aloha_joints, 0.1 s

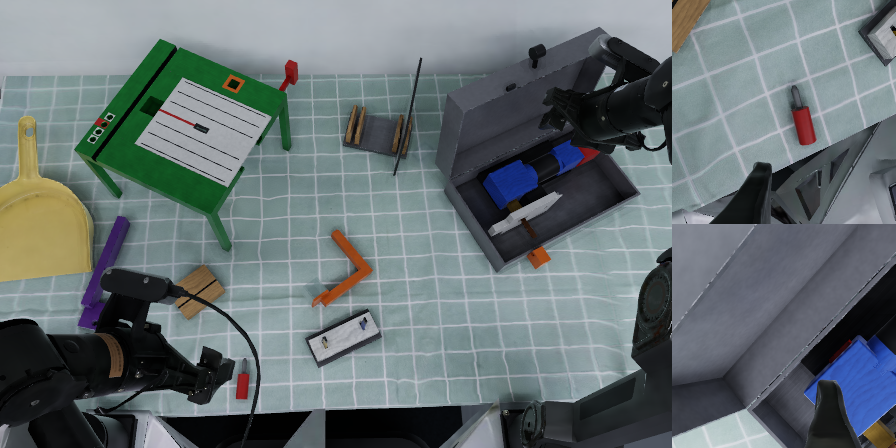R joints -16 100 -83 17 59 1, 413 -353 185, 36 15 -92, -33 -90 -28, 48. L joints -51 45 -40 -7 66 -34, 91 154 202, 16 -38 -91, -30 -90 32, 99. Camera 0 2 847, 37 -3 -93, -1 -100 3
[-0.883, 0.785, -0.702, -0.127, 1.152, -0.590, 0.99, -0.272, 1.746, -1.452, 0.296, 1.035, 0.024, 0.48]

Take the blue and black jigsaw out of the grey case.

[-0.883, 0.785, -0.702, -0.127, 1.152, -0.590, 0.99, -0.210, 1.773, -1.401, 0.077, 1.050, 0.553, 0.48]
